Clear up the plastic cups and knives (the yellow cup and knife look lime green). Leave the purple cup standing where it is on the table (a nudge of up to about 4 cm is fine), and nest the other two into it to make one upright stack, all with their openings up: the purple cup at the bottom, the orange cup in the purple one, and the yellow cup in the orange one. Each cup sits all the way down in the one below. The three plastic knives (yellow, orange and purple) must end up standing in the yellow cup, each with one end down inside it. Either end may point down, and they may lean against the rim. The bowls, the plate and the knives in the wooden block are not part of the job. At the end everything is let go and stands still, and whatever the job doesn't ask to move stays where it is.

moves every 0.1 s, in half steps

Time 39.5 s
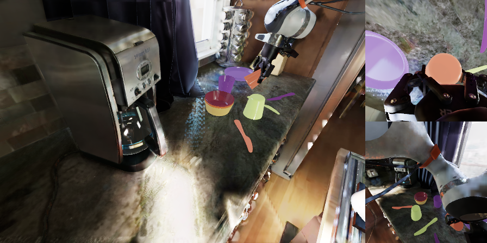C538 R593597462475597498507500400068e633479360

R495490469499526546490
R495488468501526547490
R495488468504526546490
R496488470507528545490
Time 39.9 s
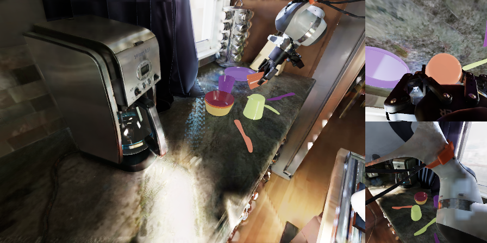C538 R594598461453588504490499401068e638477359

R498488471509528544490
R497488473510528543490
R497488473513528542490
R495488476516528541490
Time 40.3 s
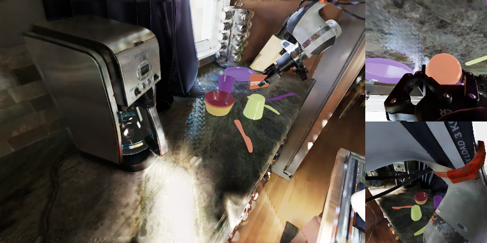C538 R596600460438577515475498403068e643477358

R494488478517528539490
R493488480519528539490
R491492483519522531490
R489494487517516526490
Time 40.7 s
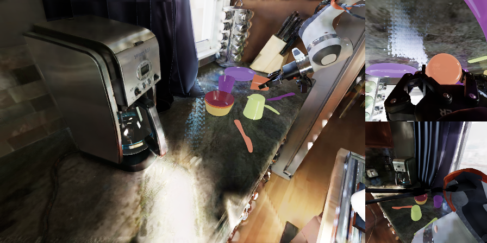C538 R597601458428562532457498410068e647476357

R484492491512508519490
R479492497511502513490
R479496497508498509490
R479496497508496507490
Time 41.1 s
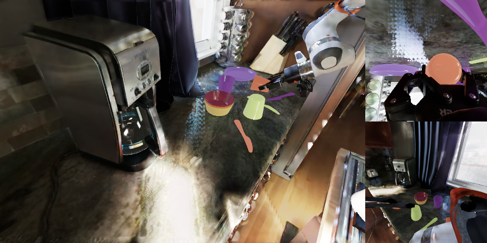C538 R598602458427558537454498411068e648477357

R479498497508496507490
R480498495506496506490
R480498495505496507490
R480498495506496506490
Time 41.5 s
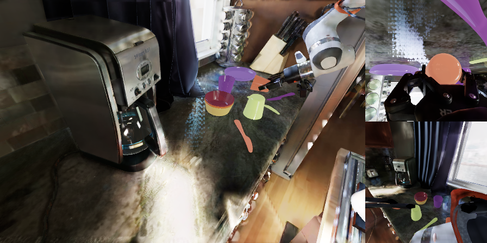C538 R598602458427558537454499411068e648477358

R480498495506496506490
R480498495506496506490
R480498495505496507490
R480498495505496507490
R482498495504496505490
R484496496504496505490
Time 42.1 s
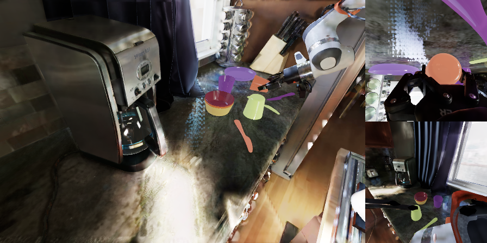C538 R597602458427557537454499411068e648477358

R486496497504496505490
R486496497504496505490
R486496497504496505490
R486496497504496505490
R486496497504496505490
R488496498
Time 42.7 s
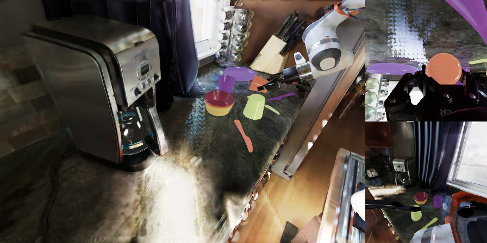C538 R596602457426556537455500411068e648477358

R492496498
R496494500
R497494501
R497494501
R497494501
R497494501
R497494501
R498494499
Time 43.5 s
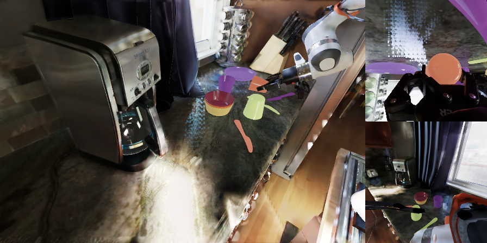C538 R595602457425555537456500410068e648477358

R500496500
R502496501
R502496501
R502496501500500500521
R502496501500500500521
